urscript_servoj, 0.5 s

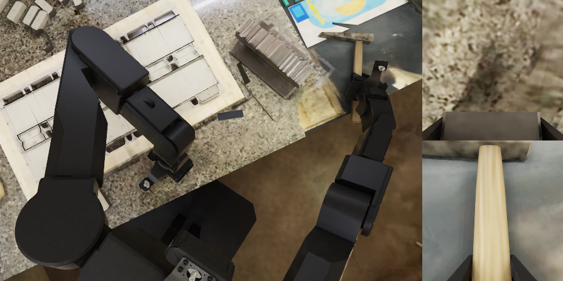R joints -59 9 31 -15 -22 27 18, 720 -165 -8, 69 37 -62, 48 -88 1, 26. L joints 66 -36 -98 133 2 -87 -18, 159 163 34, -22 2 -97, 12 99 0, 65. Camera 207 55 864, 9 6 -99, 56 -83 0
servoj([-1.0301, 0.1520, 0.5404, -0.2660, -0.3872, 0.4760, 0.3067]) # right
rq_move(188) # right
servoj([1.1459, -0.6252, -1.7132, 2.3181, 0.0263, -1.5151, -0.3217]) # left
rq_move(90) # left

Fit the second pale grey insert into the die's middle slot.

servoj([-1.0319, 0.1532, 0.5387, -0.2546, -0.3897, 0.4829, 0.3032]) # right
rq_move(255) # right
servoj([1.1962, -0.5244, -2.2665, 2.4822, 0.2773, -1.0478, -1.5699]) # left
rq_move(119) # left
